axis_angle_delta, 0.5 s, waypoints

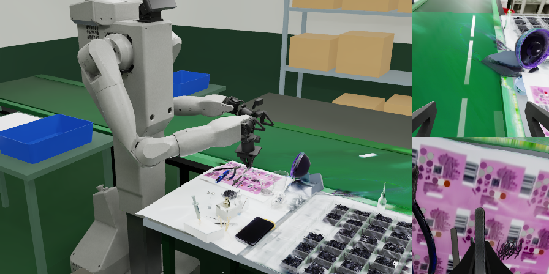R 466 206 61, -3 24 -97, 99 14 1, 10. L 428 439 173, 94 0 -35, 0 -100 -2, 89. Camera 1367 -1445 880, -53 77 -34, 82 57 0

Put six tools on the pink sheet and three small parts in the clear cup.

right position: -0.6 4.0 -1.8; rotation: 0.46 0.21 0.86 1.5; gripper: 0.0
left position: 0.0 0.1 0.0; rotation: -0.83 0.20 -0.52 0.3
